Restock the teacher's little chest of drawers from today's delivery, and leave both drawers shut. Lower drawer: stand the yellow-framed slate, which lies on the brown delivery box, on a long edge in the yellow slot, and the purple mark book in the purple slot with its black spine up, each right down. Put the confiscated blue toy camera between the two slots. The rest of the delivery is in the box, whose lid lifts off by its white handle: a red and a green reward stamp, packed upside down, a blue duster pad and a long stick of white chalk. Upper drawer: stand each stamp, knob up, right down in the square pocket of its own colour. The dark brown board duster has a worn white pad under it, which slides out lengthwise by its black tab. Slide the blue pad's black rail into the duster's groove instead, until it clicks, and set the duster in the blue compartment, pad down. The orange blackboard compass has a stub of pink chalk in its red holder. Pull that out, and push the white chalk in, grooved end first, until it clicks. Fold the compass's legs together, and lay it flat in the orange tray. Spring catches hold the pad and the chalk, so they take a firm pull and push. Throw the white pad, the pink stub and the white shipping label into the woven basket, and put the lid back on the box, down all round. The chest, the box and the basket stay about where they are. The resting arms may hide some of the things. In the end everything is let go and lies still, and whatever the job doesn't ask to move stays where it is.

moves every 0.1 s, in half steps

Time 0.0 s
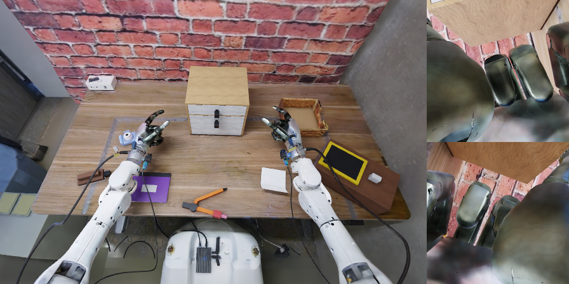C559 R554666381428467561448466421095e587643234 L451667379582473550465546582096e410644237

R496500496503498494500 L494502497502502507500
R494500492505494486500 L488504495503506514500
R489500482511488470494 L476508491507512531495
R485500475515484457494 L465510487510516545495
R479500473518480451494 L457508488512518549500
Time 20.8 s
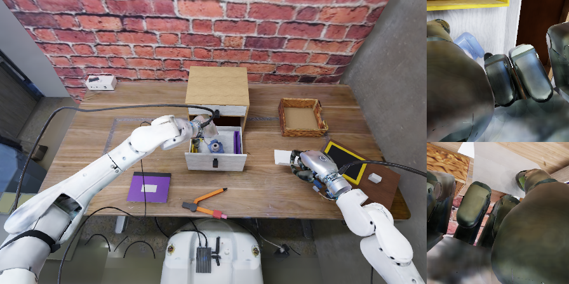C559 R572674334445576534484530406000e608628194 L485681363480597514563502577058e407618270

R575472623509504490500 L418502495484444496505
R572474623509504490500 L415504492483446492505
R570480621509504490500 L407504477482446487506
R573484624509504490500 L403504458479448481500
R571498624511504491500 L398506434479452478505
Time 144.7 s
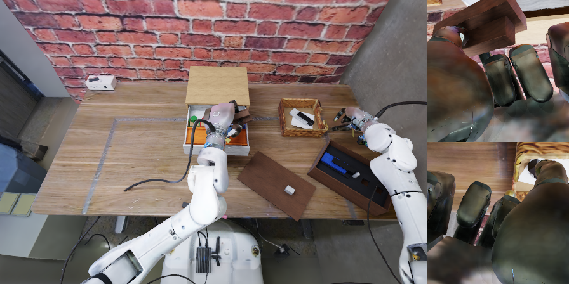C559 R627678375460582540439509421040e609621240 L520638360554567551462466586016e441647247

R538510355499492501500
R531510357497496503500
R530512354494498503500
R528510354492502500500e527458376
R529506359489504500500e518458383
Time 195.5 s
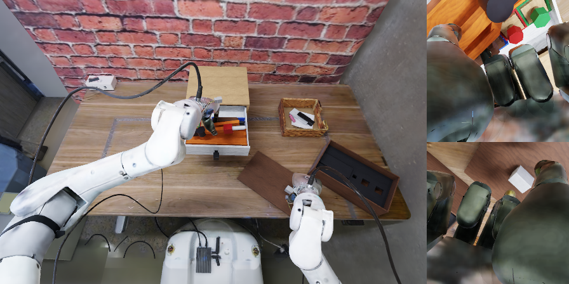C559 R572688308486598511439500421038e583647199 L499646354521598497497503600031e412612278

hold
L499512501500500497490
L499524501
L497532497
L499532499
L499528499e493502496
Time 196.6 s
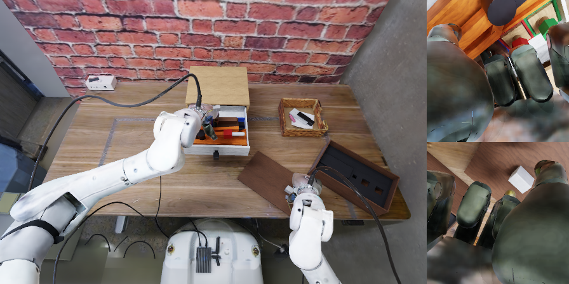C559 R572688308486598511439500421038e583647199 L499654355523597499497502600031e411614276

L497522497
L498516496
L500510497
L500508497
L500508497
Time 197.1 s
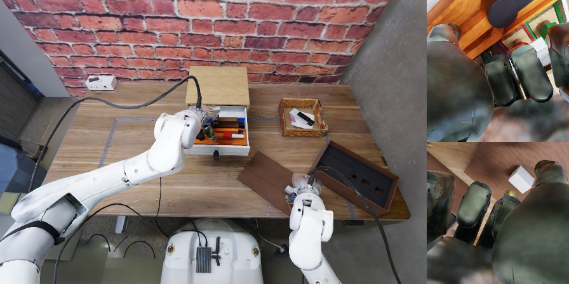C559 R572688308486598511439500421038e583647199 L499656355523597498497502600031e411615275

L500508497
L500506497
L500504497
hold
hold
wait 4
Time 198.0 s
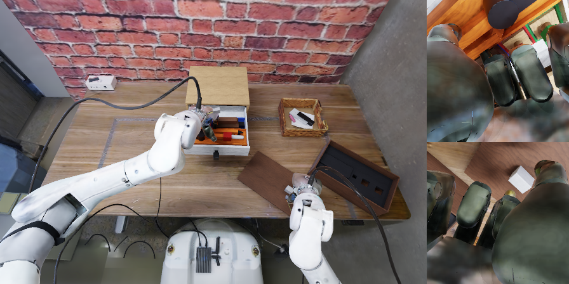C559 R572688308486598511439500421038e583647199 L499657355523597498497503600031e411615275

hold
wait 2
R509520519
R520540540
R520534535
R514528526 L500500500500500500508
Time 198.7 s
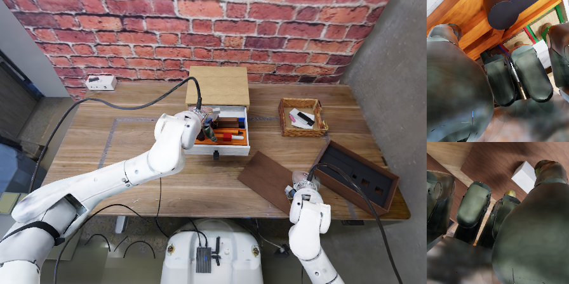C559 R575695313486598511438500421038e582648202 L499657355523597498497503600031e411615275

R508534524
R505530515 L500500500500500500514
R499520507 L500500500500500500510
R496512504 L500468500
R494510503 L499434504503500497500
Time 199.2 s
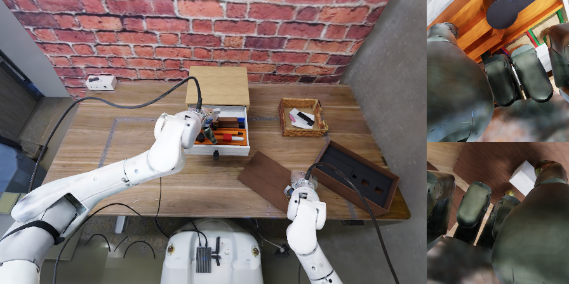C559 R576700316487598511438500421038e581649203 L499655353522597495498505600037e410615275

R496504502 L502428510506500497500
R496504502 L499446501505498486500
R494506503 L498460490503498473500
R494506503 L495472482506498464492
R496506502 L493480478507500463492
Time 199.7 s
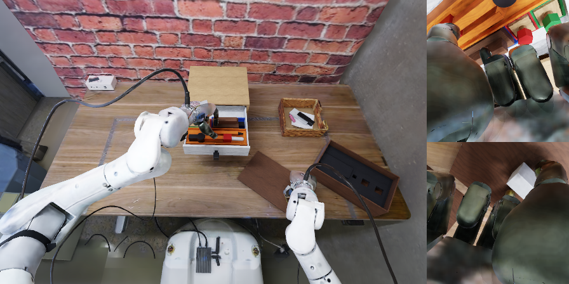C559 R576702316487599511438500421038e580649203 L500645350541591498499503600032e404618269

R497502503500500500460 L490488472510504463493e448550412
R496500502500500500460 L487492472514506464500
R496500502500500500485 L483496471520506469494
R496500502500500500485 L484502467524508473500
R496498502499500501485 L486508465529508480495
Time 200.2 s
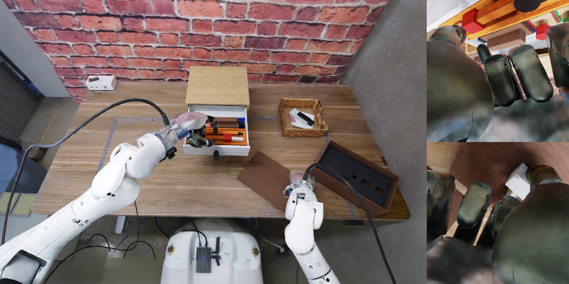C559 R576702316487599511438500422018e580649203 L499643342565576507506485599020e393627245

R497498500 L486514465532506486500
L491516462534502490494
L493520461535500494495
L498522458537496498500
L500524459534492501500
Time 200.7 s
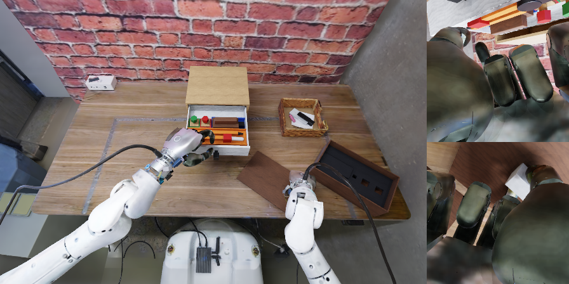C559 R575702316486599510438500422018e580649204 L498646334569566531505453588011e388630226

Re491502495 L506528454529488504500
Re491502495 L504528457529484507500
L508526459524480509490
L510528460520476510490
L511526461513474512500
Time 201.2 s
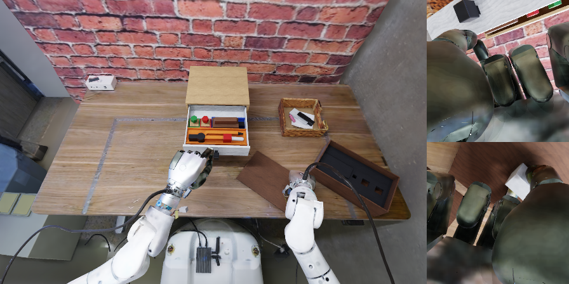C559 R575702316486598510438499421018e579649203 L497652326554561558497433574000e394637214

L510530463506472514500
L510528468500472511500
L510526474498478509500
L509520481498482509500
L502510491499490504500
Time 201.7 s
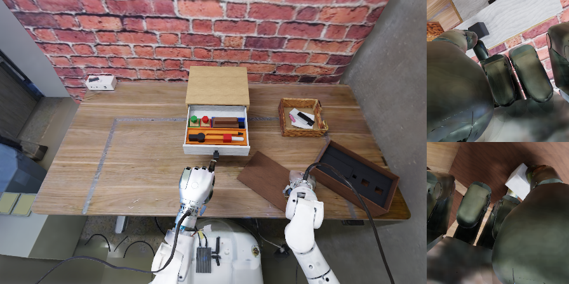C559 R575702316486599510438499422018e579649203 L499658319534565568490431572000e408646207

L504508493499492501500
L498506496500488506500
L503508494497486506500
L501510493497486506500
L501510493499488504500
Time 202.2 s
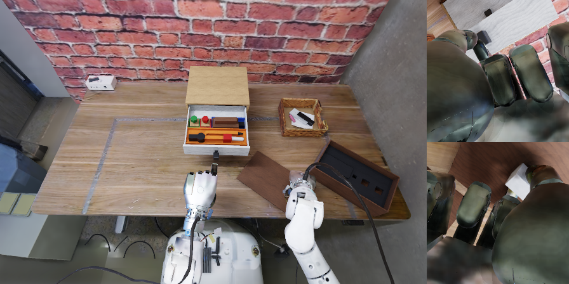C559 R575702316486599510438499422018e579649203 L499661317524568569486432572000e416650205

L501508496500492503500
hold
L497496503
L497494503
L497494503
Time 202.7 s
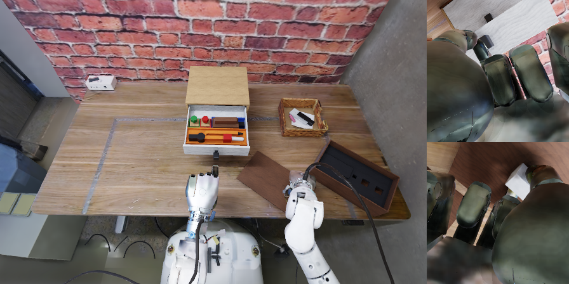C559 R575702316486599510438499422018e579649203 L499662317521569570485432572000e419650204

L497494503
L497496503
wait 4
R501486501 L506502529
R501470501 L511508559
R502472504 L511504548
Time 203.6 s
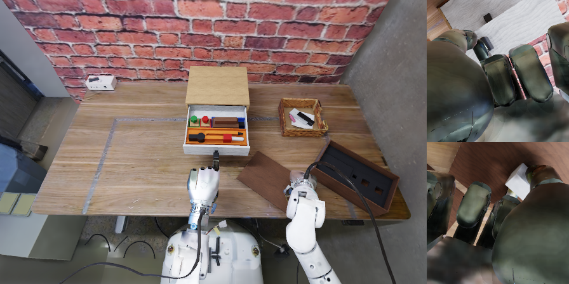C559 R575699316486599510438499422018e580649204 L500663323521568570484432571000e421651208

R506454503 L505496539
R508436497 L506500541
R509444505 L503500532
R520448505 L502498542
R530442497 L504500558
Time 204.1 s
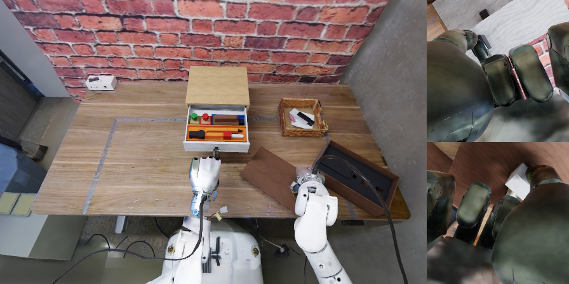C559 R578688315486599509438498421018e583648205 L501662333521568570484431571000e423652214

R533442500e511496502 L502500557e518504533
R543452501e513494498 L504500558e521502533
R555458496 L503502565
R561460496 L503502565
R565472500 L503500562
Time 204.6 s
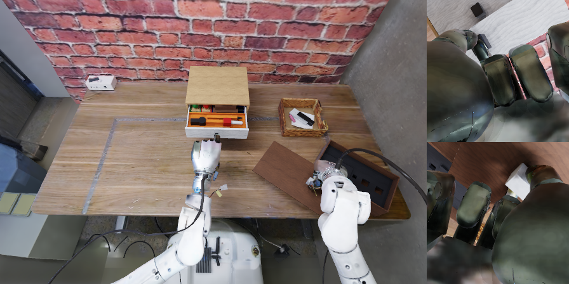C559 R589677315486598510438499421018e589645204 L501662348521568570484431571000e427652224

R571486503 L503502565
R577490502 L503502565
R579494502 L503502565
R581496504e541472488 L503502565
R584498503e542468490 L503502565
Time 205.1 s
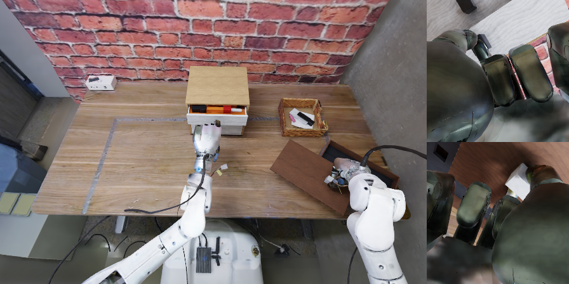C559 R606676316485598510439499421018e597640202 L502662363521568570484431571000e431651234

R557498500 L502502540
R554500500 L501502531
R562500503 L503502535
R577498502 L502502540
R554496500e525478496 L503502527
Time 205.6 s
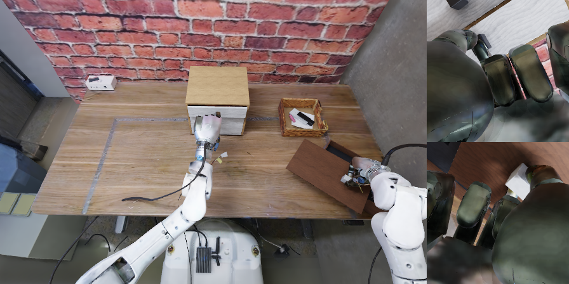C559 R620676317486598510438499421018e601636200 L502662372521568570484431571000e434649241

R543498501e524478498 L502502518
R540500501 L502502515
R540500501 L502502513
R531500501 L502502510
R526498502 L500502508
